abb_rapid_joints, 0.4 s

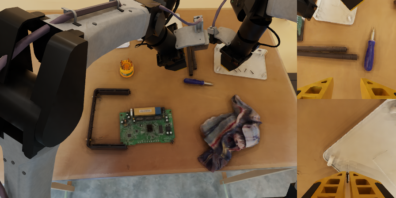R joints 5 126 96 -61 -1 -34, 415 -229 28, -1 2 -100, 63 -78 -2, 3. L joints -32 127 100 -36 27 53, 408 -71 83, 11 -59 -80, -99 -2 -13, 32. Camera 43 53 562, 44 -4 -90, -5 -100 2
T_ROB_R: MoveAbsJ [5.2,126.2,96.3,-60.6,-0.6,-33.5], vmax, fine, tool0;
T_ROB_R: g_MoveTo 2.6;
T_ROB_L: MoveAbsJ [-31.9,126.9,100.2,-36.3,26.8,52.8], vmax, fine, tool0;
T_ROB_L: g_MoveTo 31.8;

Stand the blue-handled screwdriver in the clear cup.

T_ROB_R: MoveAbsJ [4.4,127.0,97.4,-60.2,0.0,-34.7], vmax, fine, tool0;
T_ROB_R: g_MoveTo 0.0;
T_ROB_L: MoveAbsJ [-35.1,127.3,91.4,-26.8,29.4,60.2], vmax, fine, tool0;
T_ROB_L: g_MoveTo 32.8;
